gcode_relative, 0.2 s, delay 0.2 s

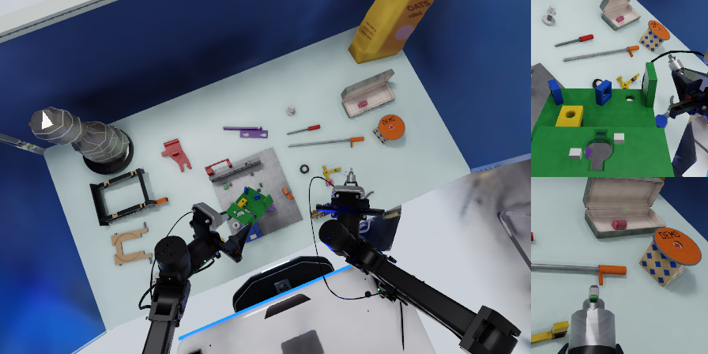R 298 -292 113, 76 -52 -38, -45 -85 27, 24. L 321 22 208, 31 -85 -42, -71 -50 50, 68. Camera 284 -35 968, 14 -6 -99, -37 -93 0

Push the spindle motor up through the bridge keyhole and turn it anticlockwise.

T1 G91 G1 X-0.9 Y20.5 Z8.9 A-2.5 B1.1 C4.9 S0.0
T2 G91 G1 X2.6 Y-1.0 Z1.0 A-0.2 B5.0 C2.2 S26.6
